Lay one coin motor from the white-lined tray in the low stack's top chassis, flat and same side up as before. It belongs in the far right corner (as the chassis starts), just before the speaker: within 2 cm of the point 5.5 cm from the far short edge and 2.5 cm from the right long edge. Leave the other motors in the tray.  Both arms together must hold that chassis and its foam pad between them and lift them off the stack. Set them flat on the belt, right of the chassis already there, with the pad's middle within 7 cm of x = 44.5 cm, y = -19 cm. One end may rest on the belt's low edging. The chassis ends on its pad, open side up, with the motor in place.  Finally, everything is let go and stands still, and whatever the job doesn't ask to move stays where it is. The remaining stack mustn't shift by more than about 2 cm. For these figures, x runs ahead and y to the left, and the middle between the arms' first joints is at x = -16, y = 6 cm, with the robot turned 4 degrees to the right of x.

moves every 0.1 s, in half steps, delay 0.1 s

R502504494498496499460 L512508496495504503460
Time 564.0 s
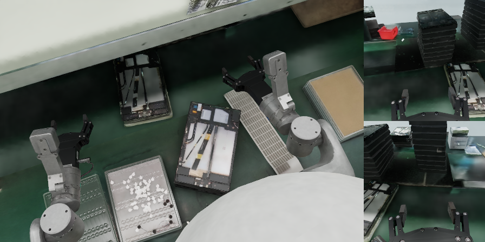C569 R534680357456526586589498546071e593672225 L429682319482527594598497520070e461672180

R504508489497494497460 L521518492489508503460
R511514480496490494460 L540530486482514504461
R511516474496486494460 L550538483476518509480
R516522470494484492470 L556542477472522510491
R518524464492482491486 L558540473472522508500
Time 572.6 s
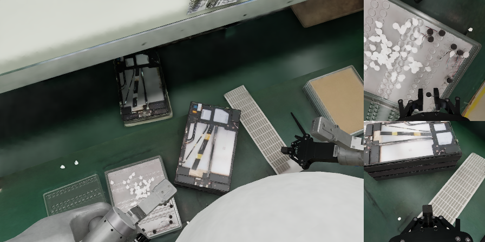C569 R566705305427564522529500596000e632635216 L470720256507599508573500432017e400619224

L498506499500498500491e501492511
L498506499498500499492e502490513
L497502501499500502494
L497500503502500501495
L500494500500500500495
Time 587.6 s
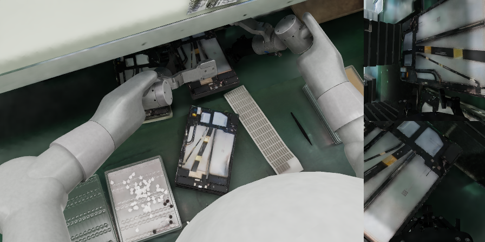C569 R533714392450578537548490587000e594656291 L492707380516561577529572437037e444633268

R476548528499504504500 L514554521501494498500
R477550520499504504500 L514556515
R477544507 L513550506
R479536499 L515542501
R480522498 L515528499
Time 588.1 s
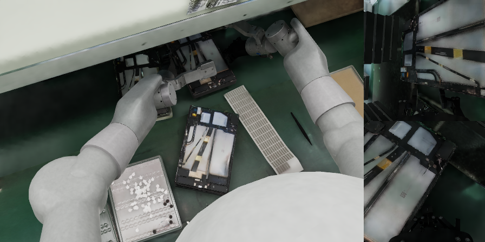C569 R533726397451578538552491585000e586655296 L492719384513561578531572439037e456640269

R480512496 L516518497
R480506496 L515512499
R482506496 L517510499
R489506501 L506508494
R498504506 L497508491
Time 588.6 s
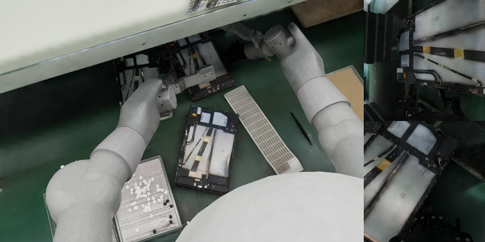C569 R532730397450578538551491585000e583654297 L492724384513561578531572438037e460643268

R504500508 L489504490
R511498510 L481502487
R515490507 L478492491
R514482503 L481482494
R515462492 L491460489e447494489
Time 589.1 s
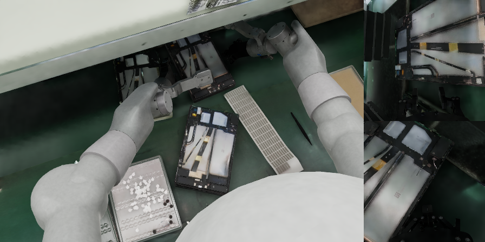C569 R534728399449578537550492586000e584653298 L490724381515561578531572438037e453643266

R518448483 L494442479e434488484
R529440470500500500540 L501432465501496498519
R537438459501500498540 L504430455500498500519
R533452465501500498540 L506444462500500500512
R524466472500500500530 L502456473
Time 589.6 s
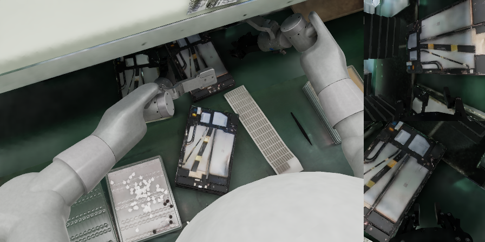C569 R540712392450578538551491586039e596655291 L492708372514561578531572438056e438639263

R513486485500500500517 L498478487
R506498494500500500508 L494492498
R501502496 L493498502
L493498502
L495500503
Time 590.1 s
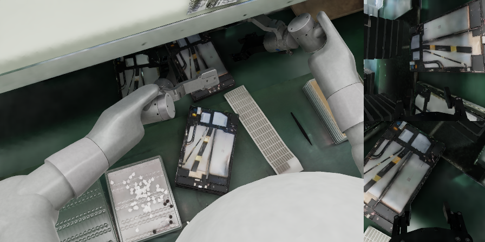C569 R541711390449578538551491586056e600656289 L492705370514561578531572438056e435638261

L495500503
L495500503
L495500503
L496500501
hold
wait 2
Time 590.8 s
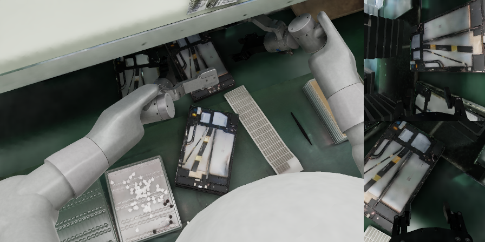C569 R541711390449578538551491586056e600656289 L492705370514561578532572438056e435638261

hold
hold
hold
hold
hold
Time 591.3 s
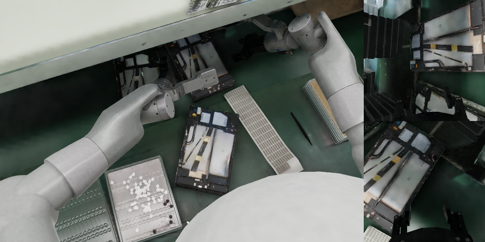C569 R541711390449578538551491586056e600656289 L491705370514561578532572438056e435638261

hold
hold
hold
hold
hold
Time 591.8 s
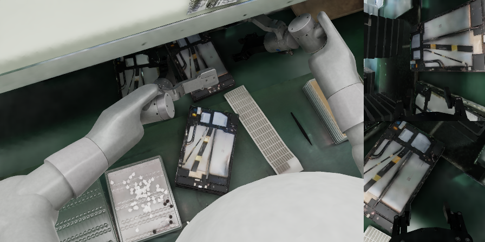C569 R541711390449578538551491586056e600656289 L491705370514561578532572438056e435638261

done
